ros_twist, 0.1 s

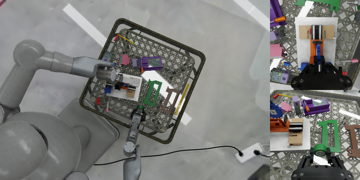R 453 -194 99, 78 43 -46, 51 -86 5, 29. L 482 -14 146, 14 -21 -97, -82 -57 0, 8. Camera 414 -191 1491, 7 7 -99, 71 -70 0

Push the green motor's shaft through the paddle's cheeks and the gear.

right_twist: {linear: {x: -0.043, y: 0.142, z: -0.004}, angular: {x: 0.15, y: -0.19, z: 0.14}}
right_gripper: {position: 0.000}
left_twist: {linear: {x: 0.000, y: 0.000, z: 0.000}, angular: {x: 0.00, y: 0.00, z: 0.00}}
left_gripper: {position: 0.000}
